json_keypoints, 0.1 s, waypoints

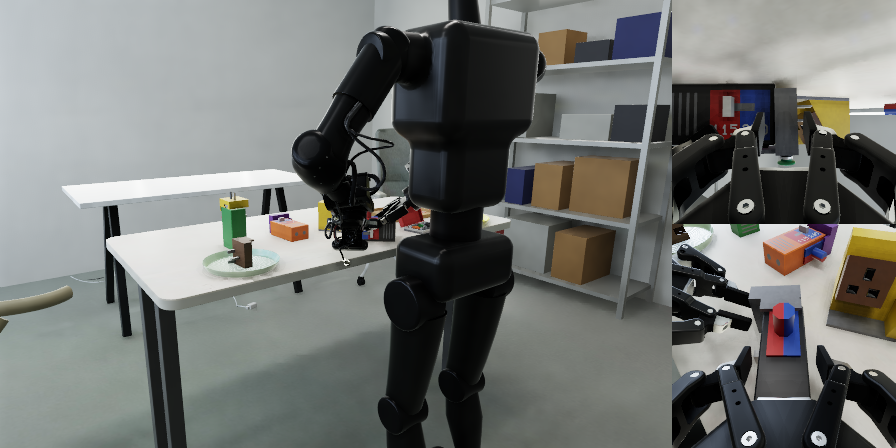R 289 -3 54, 51 64 -57, 78 -62 0, 67. L 292 83 45, 70 -57 -42, 63 78 0, 38. Camera -728 878 369, 79 -57 -23, -59 -81 0
{"right": {"points": [227.8, -79.7, 122.8, 255.1, 24.4, 54.2, 323.4, -29.9, 54.4]}, "left": {"points": [207.4, 151.3, 95.4, 310.1, 105.3, 44.8, 273.7, 60.4, 44.7]}}

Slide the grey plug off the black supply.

{"right": {"points": [227.7, -79.6, 122.2, 253.0, 25.0, 53.3, 322.7, -28.7, 53.5]}, "left": {"points": [216.4, 146.4, 91.2, 319.3, 100.8, 40.6, 282.9, 55.5, 40.6]}}
